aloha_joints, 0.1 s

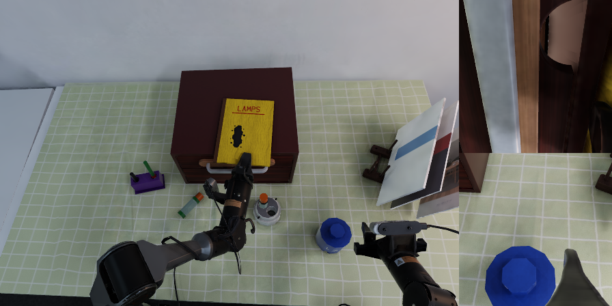R joints -8 36 -26 22 36 -28, 220 -278 195, 75 7 -66, 10 -100 0, 43. L joints -55 103 -52 -54 -61 -58, 383 30 213, 99 -14 -2, 2 -2 100, 5. Camera 3 -11 945, 47 10 -88, 7 -99 -8
[-0.960, 1.805, -0.900, -0.938, -1.060, -1.017, 0.05, -0.139, 0.624, -0.451, 0.380, 0.625, -0.485, 0.43]

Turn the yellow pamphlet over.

[-0.956, 1.762, -0.917, -0.976, -1.011, -0.954, 0.00, -0.139, 0.624, -0.451, 0.380, 0.625, -0.485, 0.44]
